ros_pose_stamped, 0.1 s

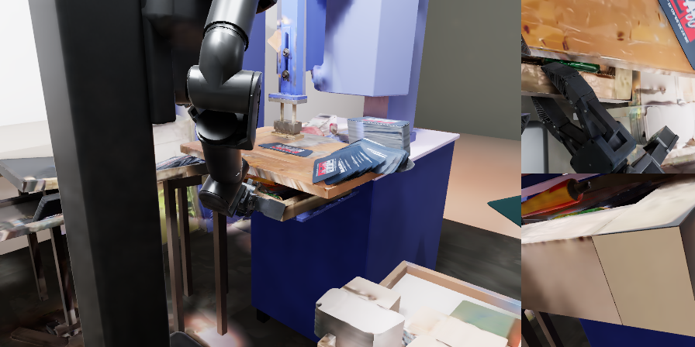R 181 -73 -100, 78 47 -41, -48 4 -88, 56. L 149 5 64, 13 -60 -79, -99 -3 -14, 44. Camera -658 -868 362, 70 64 -31, 67 -74 0
right_pose: {position: {x: 0.1811, y: -0.0728, z: -0.0995}, orientation: {x: -0.664, y: 0.511, z: -0.201, w: 0.507}}
right_gripper: {position: 0.0560}
left_pose: {position: {x: 0.1490, y: 0.0051, z: 0.0635}, orientation: {x: 0.662, y: -0.674, z: 0.277, w: 0.174}}
left_gripper: {position: 0.0437}

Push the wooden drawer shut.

right_pose: {position: {x: 0.1854, y: -0.0737, z: -0.0996}, orientation: {x: -0.664, y: 0.511, z: -0.201, w: 0.507}}
right_gripper: {position: 0.0501}
left_pose: {position: {x: 0.1470, y: 0.0051, z: 0.0644}, orientation: {x: 0.663, y: -0.673, z: 0.277, w: 0.176}}
left_gripper: {position: 0.0442}
